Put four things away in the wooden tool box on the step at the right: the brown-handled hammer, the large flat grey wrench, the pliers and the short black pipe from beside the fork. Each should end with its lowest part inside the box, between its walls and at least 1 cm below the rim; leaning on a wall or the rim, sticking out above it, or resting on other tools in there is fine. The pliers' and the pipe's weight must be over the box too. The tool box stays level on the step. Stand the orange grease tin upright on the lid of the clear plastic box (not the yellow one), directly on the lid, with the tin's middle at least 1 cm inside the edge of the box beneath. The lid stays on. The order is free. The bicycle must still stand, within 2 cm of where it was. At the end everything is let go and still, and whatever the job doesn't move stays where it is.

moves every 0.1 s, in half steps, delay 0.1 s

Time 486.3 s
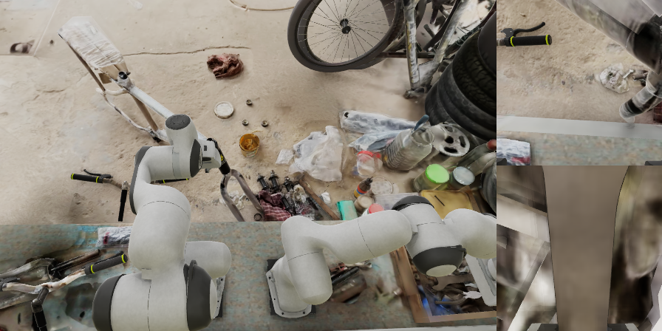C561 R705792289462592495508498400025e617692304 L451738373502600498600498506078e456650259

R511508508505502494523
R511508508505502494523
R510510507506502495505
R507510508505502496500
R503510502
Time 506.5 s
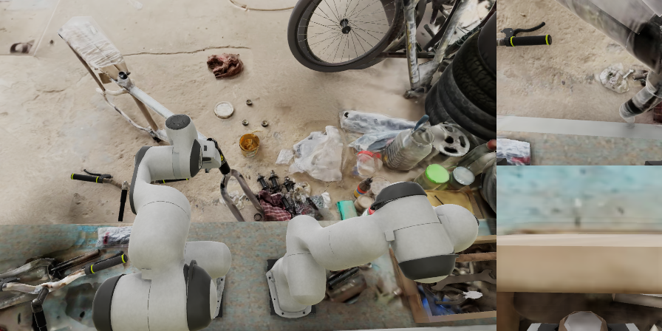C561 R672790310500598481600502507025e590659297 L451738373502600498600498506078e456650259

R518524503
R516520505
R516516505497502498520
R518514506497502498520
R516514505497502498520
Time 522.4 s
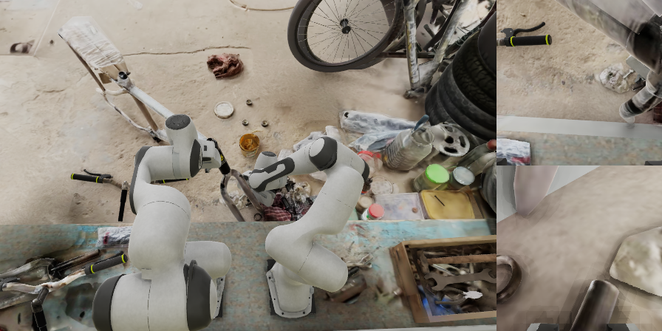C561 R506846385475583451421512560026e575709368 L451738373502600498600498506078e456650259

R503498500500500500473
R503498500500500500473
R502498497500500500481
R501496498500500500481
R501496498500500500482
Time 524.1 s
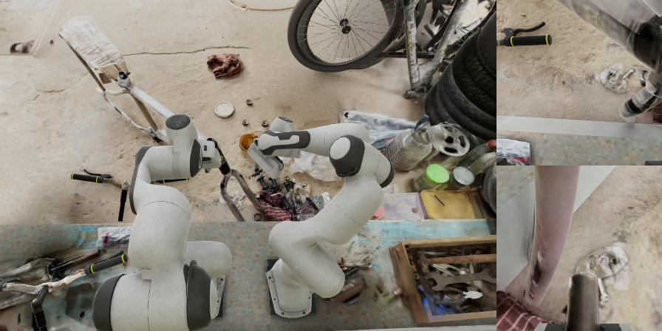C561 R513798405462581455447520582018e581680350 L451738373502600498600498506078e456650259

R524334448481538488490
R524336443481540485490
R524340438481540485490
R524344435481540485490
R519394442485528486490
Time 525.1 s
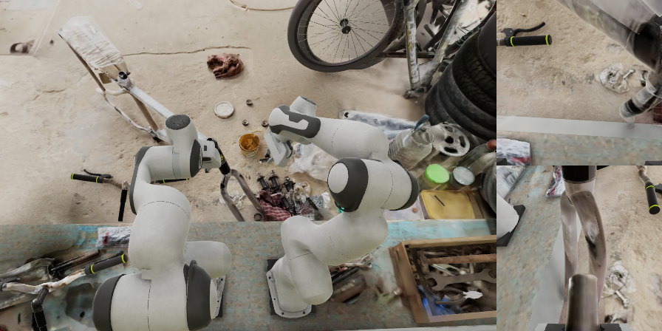C561 R520761398454580461479533592018e571653322 L451738373502600498600498506078e456650259

R492496481494500501490
R496496489
R499496494
hold
hold
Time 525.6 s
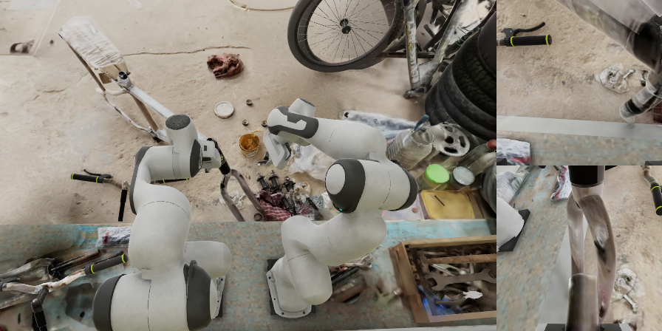C561 R518760396454579459480536591018e569652321 L451738373502600498600498506078e456650259

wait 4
R502500501e506504502
R507500508500502500490e509504502
R515498514498506499490e512506501
R527496523498512496490e516506502
R541496536499520492490e522508501
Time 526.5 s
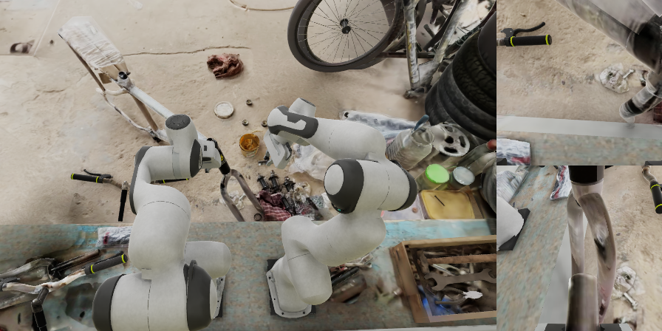C561 R520760396454579460481536591018e569652320 L451738373502600498600498506078e456650259

R553494545497528488490e526512502
R566492555496534485490e533514503
R578492562496538482490e539516502
R590494566496544479490e546520502
R600494571496550479490e553524503
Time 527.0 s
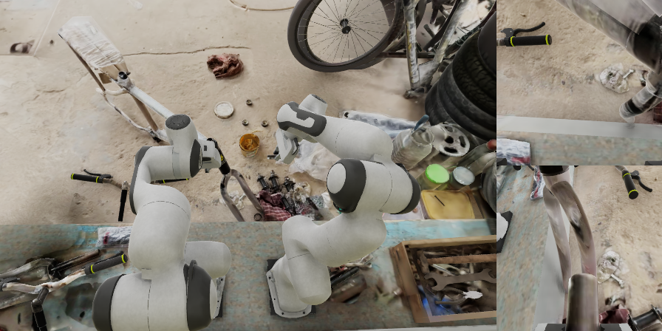C561 R532759403454582467502538592018e571653319 L451738373502600498600498506078e456650259

R611496572496556479490e559528502
R622498575496560479490e564530501
R636500573493566480490e567534501
R647500571493570480490e571536499
R659502568493576480490e572538497
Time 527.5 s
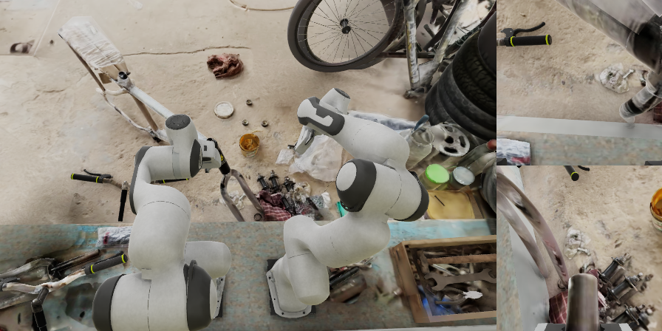C561 R556757414457588479540539583018e577655318 L451738373502600498600498506078e456650259

R671504562491580478490e572540494
R682508555491584478490e573542493
R692512545491588478490e574544491
R702514535491592478490e574548488
R710518524491594478490e574550486
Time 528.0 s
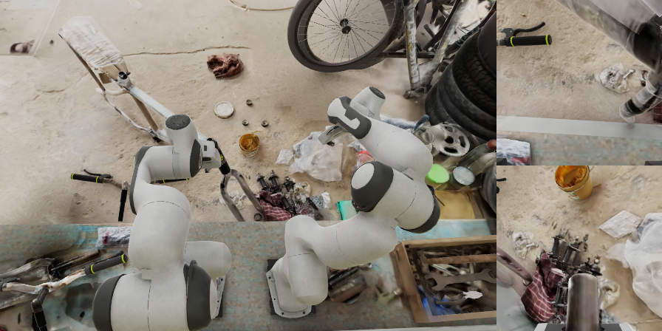C561 R590756419465593494580533549018e586659315 L451738373502600498600498506078e456650259

R717520512491596478490e572552484
R722524498491600478490e570554483
R728526484493602480490e570554480
R730530468493604480490e569556479
R731532454493604480490e567558478
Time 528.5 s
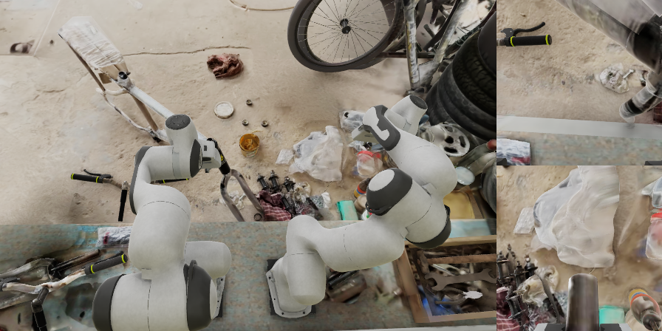C561 R633758414479598505597521491018e595665310 L451738373502600498600498506078e456650259

R730536438493606480490e565560477
R725538425496606479490e562560474
R721540411497606478490e561562473
R716542398497604478490e556562472
R708544384498602476490e555562471
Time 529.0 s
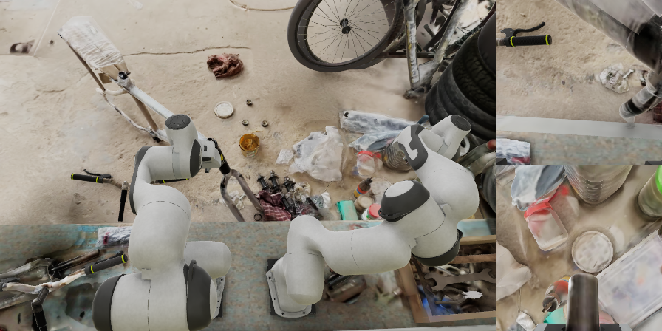C561 R674762394497600506573506432018e603672303 L451738373502600498600498506078e456650259

R700544376498602476490e552564471
R690544365498600473490e549564472
R679544360498598473490e546564472
R668542354499594472490e543562473
R656542350500590470490e541562473
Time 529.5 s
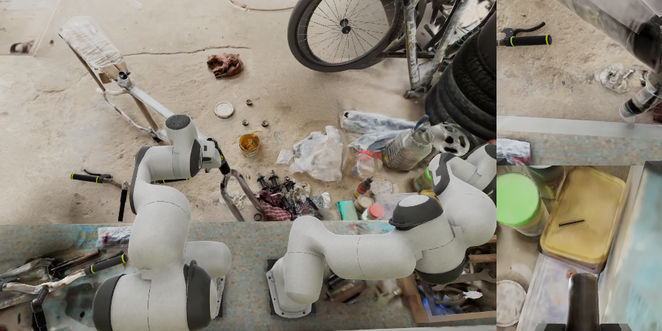C561 R708766362514599498519495402018e610679295 L451738373502600498600498506078e456650259

R644540346501586468490e536562472
R632538346500582467490e533560473
R620536348500578467490e532560474
R608534351500574467490e531560476
R599534357500570467490e527558478
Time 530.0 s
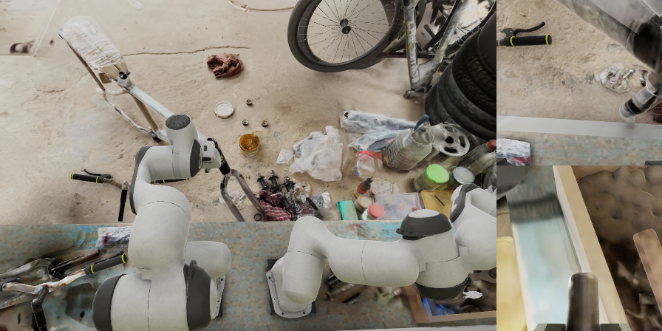C561 R730770328526595484466493406018e613685288 L451738373502600498600498506078e456650259

R588532364500564467490e526556479
R581530370500560467490e525556481
R571528380499554469490e523554483
R563526390499548469490e521550486
R558524401497542470490e520548487
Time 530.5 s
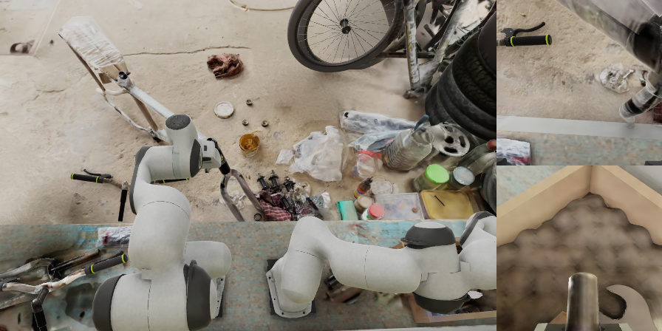C561 R741772298531590471433499426018e615691282 L451738373502600498600498506078e456650259

R551522413499538472490e517546490
R546520427498532473490e516542492
R539520442498526476490e516540495
R535518457499520479490e514536498
R532518471499514482490e514534501
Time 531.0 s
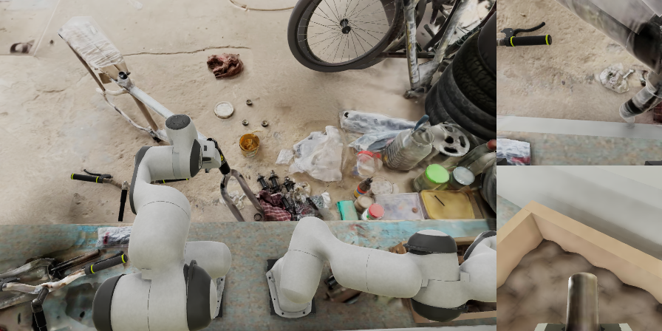C561 R745773280534586462419507442018e616694278 L451738373502600498600498506078e456650259

R528518489498510486490e514530505
R526518502498504489490e512528507
R524518511498500489490
R522516514497500490490
R521516516499498492490
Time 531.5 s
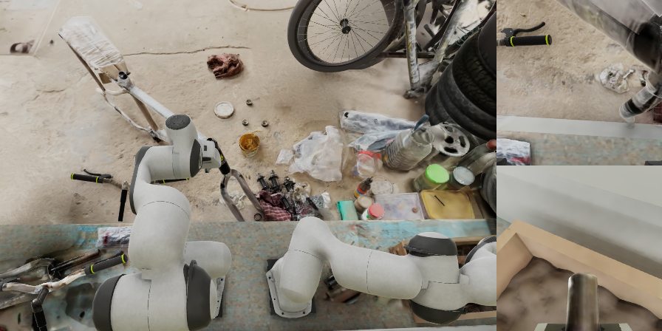C561 R746773277535585461416509446018e617696277 L451738373502600498600498506078e456650259

R521516516499498492490
R518516516498498493490
R514512511
R508506506
R504500501
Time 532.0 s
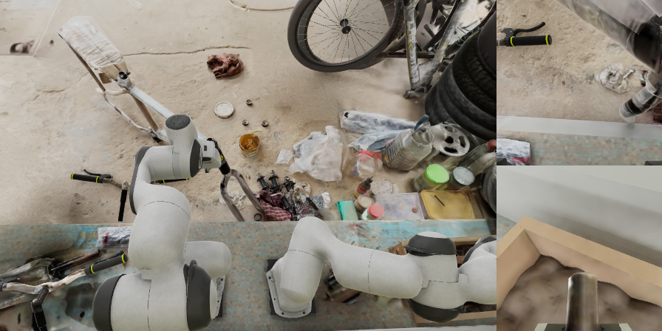C561 R748776279538584460417511445018e618698278 L451738373502600498600498506078e456650259

R502496497
R499494494
R498496496
R496498499
R494500501
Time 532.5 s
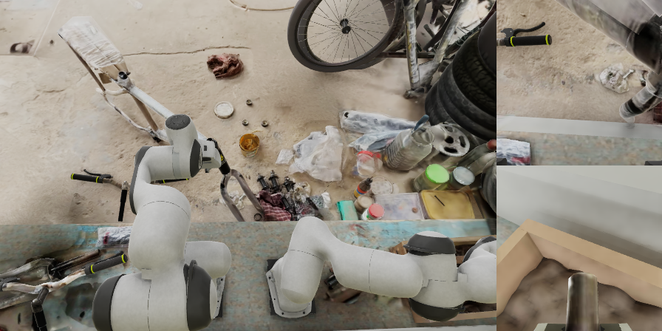C561 R749775279538583460417512445018e618699279 L451738373502600498600498506078e456650259

R494500501
R494500501
R494500501
R494500501
R494500501
R494500501
R494500501
R497498500
R497498500
R498496499
R498496499
R498496499
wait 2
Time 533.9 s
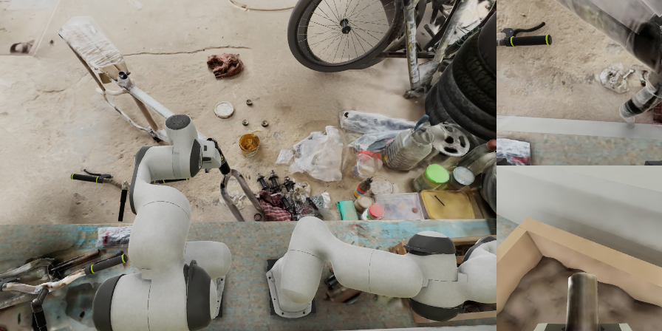C561 R749775279538583460417511445018e618698279 L451738373502600498600498506078e456650259

hold
hold
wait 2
R499530502
R499560502
R502566501
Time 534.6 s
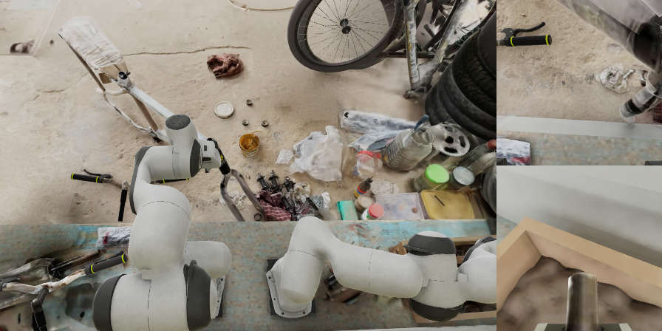C561 R748777279537584460417511445018e618699278 L451738373502600498600498506078e456650259

R506574499
R510572500
R513564502
R516556502499504494490
R519546505500504493490
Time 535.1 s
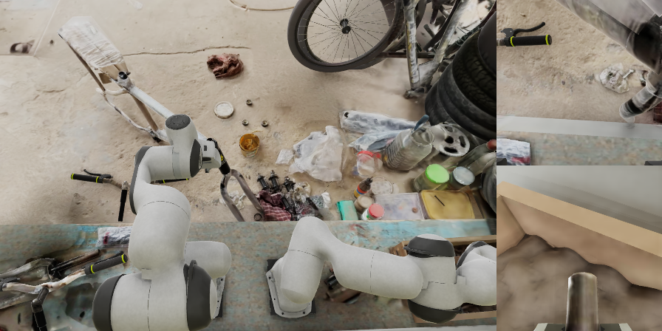C561 R746788279536585461418509444018e619702278 L451738373502600498600498506078e456650259

R522540504500504493490
R523532503499504492490
R524530501498504493490
R524526501498504493490
R524524501498504493490
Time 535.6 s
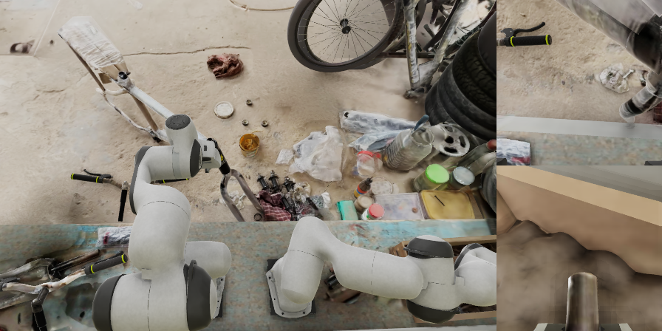C561 R745793279536585462418509444018e620705278 L451738373502600498600498506078e456650259

R524520501498504493490
R524516501498504493490
R523514500498504493518
R523512500498504493518
R522512501498504493518
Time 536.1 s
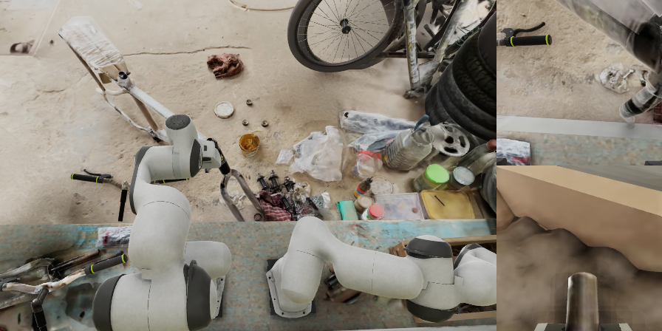C561 R746793279536585461418509444034e620707278 L451738373502600498600498506078e456650259

R522512501498504493500
R519512502499504494500
R517506498499502494500
R514498495
R508458496
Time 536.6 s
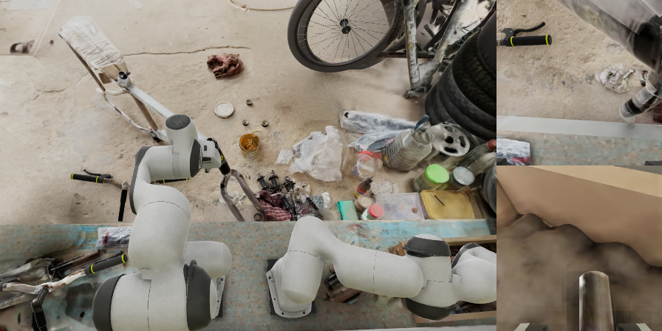C561 R748795280538584460417511445037e621708280 L451738373502600498600498506078e456650259

R500418500
R492382511500500500517
R480358523500500503517
R465350533501500506511
R447354540502500511500
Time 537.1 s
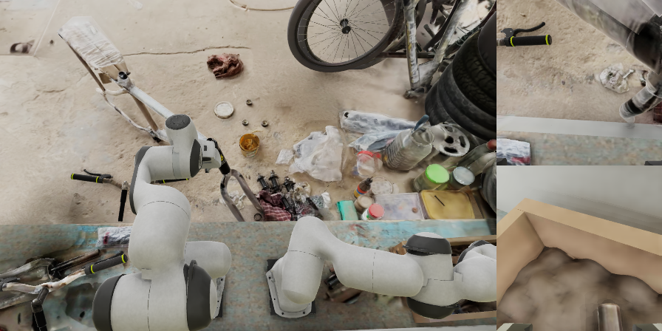C561 R752779281542581460417516446055e620703281 L451738373502600498600498506078e456650259

R434362548500498513500
R426370552499498514500
R420376555499498514500
R415380559498496516500
R424416540498496516500
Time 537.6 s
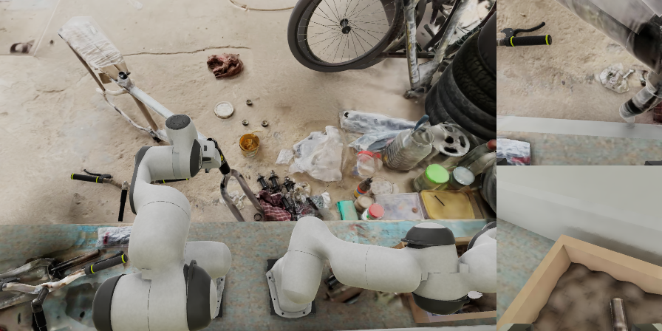C561 R749755291543581460417518447054e615690282 L451738373502600498600498506078e456650259

R433452522498496516500
R441484505498496516500
R450502497499498514500
R452506497499498514500
R456500499500496513500
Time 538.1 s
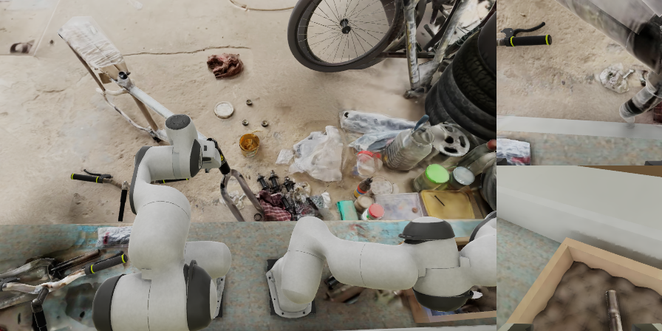C561 R746749293541582460417516447054e611683283 L451738373502600498600498506078e456650259

R459496504499496512500
R465498506498496509500
R473508509497498508500
R483516510
R492518507
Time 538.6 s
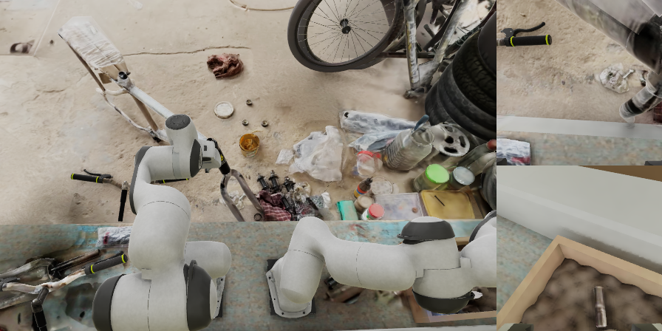C561 R740747293538583460417512445054e609679282 L451738373502600498600498506078e456650259

R500512503
R506504499
R510500497
R510498497
R510498497
R510498497
R510500500
R508500499
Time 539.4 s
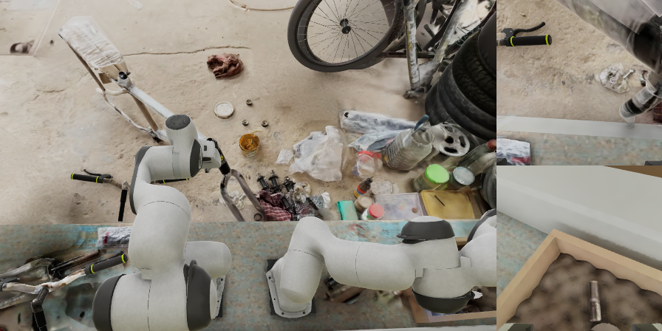C561 R740748294537584460417511445054e609679282 L451738373502600498600498506078e456650259

R507502500
R506504502
R505506504
R505506504
R505504504
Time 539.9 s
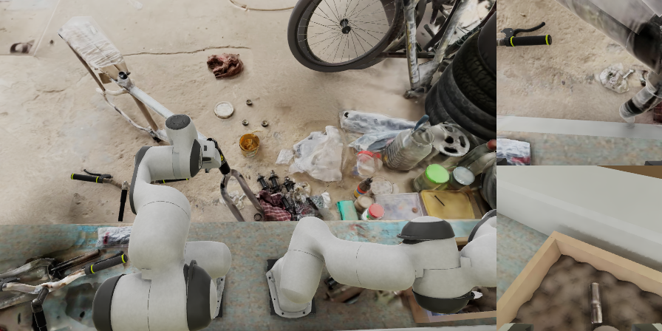C561 R740749293538584460417511445054e609679282 L451738373502600498600498506078e456650259

hold
hold
hold
hold
hold
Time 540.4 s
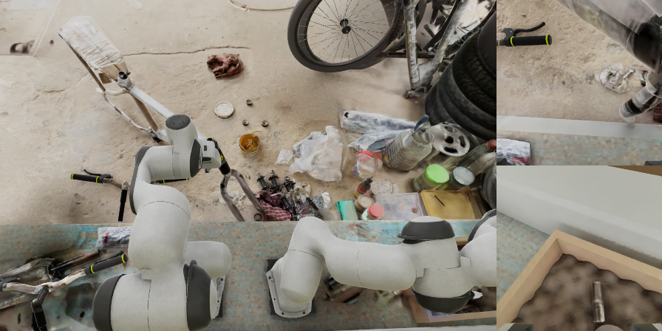C561 R741749294538584460417512445054e610680284 L451738373502600498600498506078e456650259

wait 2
R498502513500498500500e500498503
R495512549502492501500e502500514
R489526607505484504500e507504530
R477544676505474506500e513508552
R458562744508464509500e514512574
R461552694508472509500e509508557
R438560727510468510500e507508570
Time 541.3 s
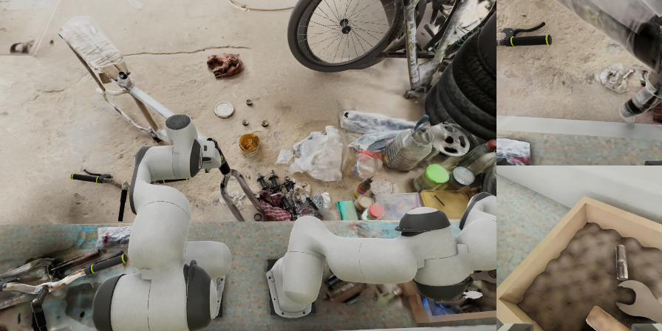C561 R737756324540585467425510434054e612682292 L451738373502600498600498506078e456650259

R409570759512460514500e503510582
R423556698512468511500e498506562
R384570749511460516500e494510584
R342580787510452517500e488512602
R372564719509460514500e488508579
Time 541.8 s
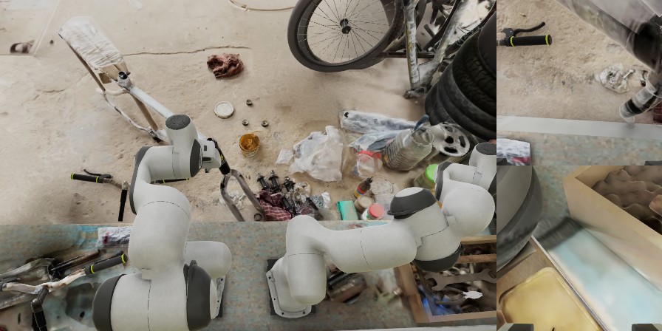C561 R721767370540590481441509419054e612685308 L451738373502600498600498506078e456650259

R318576756507452518500e478512599
R374550663506468512500e483506562
R315566704507458518500e473510582
R246582739506448522500e456516605
R289568686505456519500e463510582
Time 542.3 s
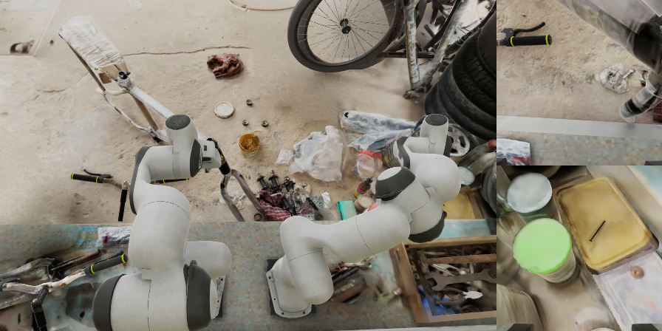C561 R688780415534594494464507407054e608689327 L451738373502600498600498506078e456650259

R225580703501448521500e445514602
R316550624502466514500e463506562
R256562636502456517500e446510577
R191576642501448521500e427516590
R249562603501458518500e440510570
